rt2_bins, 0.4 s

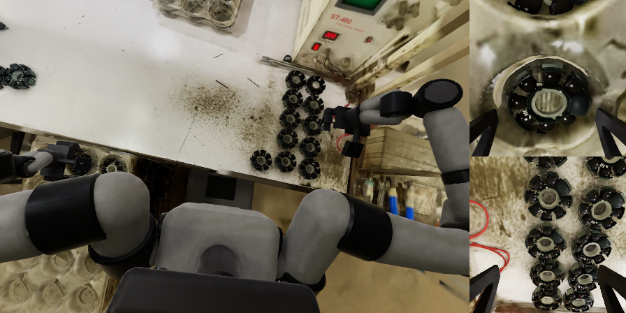R 380 -331 175, 0 0 -100, 0 100 0, 89. L 153 544 20, -1 1 -100, -100 -1 1, 89. Base. Camera 152 16 742, 15 -6 -99, 13 -99 8

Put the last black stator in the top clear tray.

0 128 128 128 128 128 128 1 127 123 172 127 128 128 1 128 128 128
